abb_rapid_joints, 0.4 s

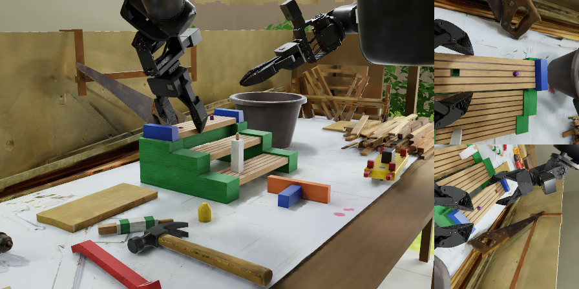R joints -60 -76 92 -120 -64 1 -1, 451 -139 210, 58 66 -48, 75 -67 -1, 23. L joints -72 36 -90 -86 32 36 -45, 491 51 111, 0 -47 -88, -100 0 0, 70. Camera -233 945 351, 56 -79 -23, -81 -58 0
T_ROB_R: MoveAbsJ [-59.8,-76.5,92.1,-120.3,-64.0,1.3,-0.6], vmax, fine, tool0;
T_ROB_R: g_MoveTo 23.1;
T_ROB_L: MoveAbsJ [-72.2,36.3,-89.5,-86.3,31.8,36.2,-45.5], vmax, fine, tool0;
T_ROB_L: g_MoveTo 70.2;

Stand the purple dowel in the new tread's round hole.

T_ROB_R: MoveAbsJ [-65.5,-78.4,89.7,-118.1,-64.1,10.0,11.8], vmax, fine, tool0;
T_ROB_R: g_MoveTo 24.3;
T_ROB_L: g_MoveTo 55.3;
